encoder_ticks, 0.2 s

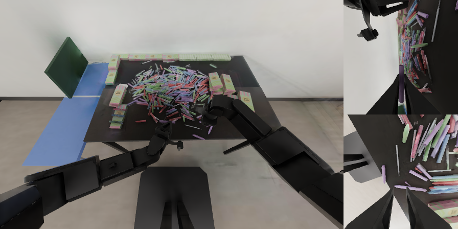R joints -22 26 37 -90 -34 38 89, 477 -155 96, 4 5 -100, 94 -33 2, 27. L joints 12 -29 -72 95 -60 12 -40, 454 33 120, 90 -40 -19, -18 4 -98, 10. Torso joints 20. Base. Camera 217 25 626, 50 0 -87, 0 -100 0
1801,2344,2468,1022,1660,2480,3063,27,2185,1713,1225,3125,1369,2188,1594,10,20,0,0,2048

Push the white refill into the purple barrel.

1755,2365,2563,1043,1644,2448,3025,27,2175,1724,1227,3081,1317,2249,1585,3,20,0,0,2048
